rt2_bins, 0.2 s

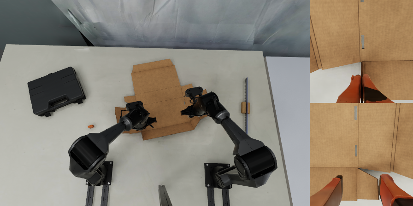R 290 -174 111, 5 2 -100, 22 -98 -1, 45. L 215 96 76, -13 -3 -99, 22 -98 0, 2. Camera 60 22 971, 31 0 -95, 2 -100 0

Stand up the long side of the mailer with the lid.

0 147 128 124 129 126 127 49 128 128 128 128 128 128 255
